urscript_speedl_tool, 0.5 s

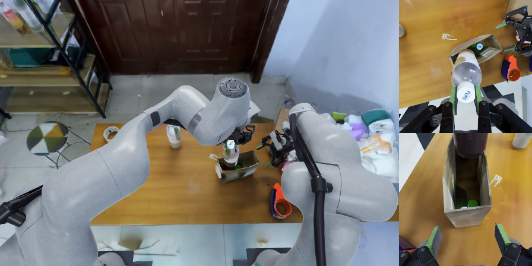R 308 976 401, -70 68 -20, -27 0 96, 88. L 129 737 358, 13 99 5, 98 -12 -17, 31. Camera 1108, 1 88 48, 100 -2 0

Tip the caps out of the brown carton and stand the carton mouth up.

speedl(in_tool([0.000, 0.000, 0.000, 0.00, 0.00, 0.00]), a=5) # right
rq_move(0) # right
speedl(in_tool([-0.022, -0.080, -0.084, 0.03, -0.01, -0.05]), a=5) # left
rq_move(198) # left
